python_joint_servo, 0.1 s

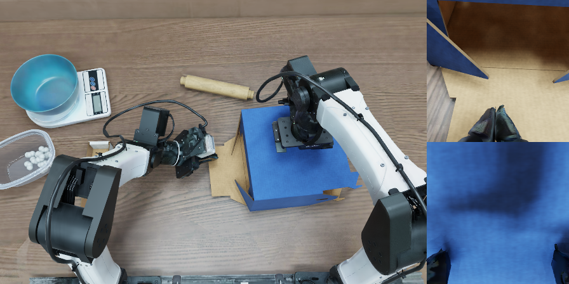R joints 18 101 83 -74 0 13, 301 -162 139, -3 1 -100, 6 -100 -1, 69. L joints -15 108 47 -1 53 53, 309 28 51, 7 -84 -53, -99 -11 5, 0. Camera 26 22 900, 36 0 -93, -2 -100 -1
right.servo_j([0.313, 1.763, 1.445, -1.286, 0.003, 0.223])
right.gripper.move(0.069)
left.servo_j([-0.256, 1.884, 0.821, -0.017, 0.925, 0.922])
left.gripper.move(0.000)

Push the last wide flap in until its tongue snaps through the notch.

right.servo_j([0.312, 1.774, 1.417, -1.285, 0.009, 0.221])
right.gripper.move(0.070)
left.servo_j([-0.211, 1.831, 0.761, -0.067, 0.978, 1.028])
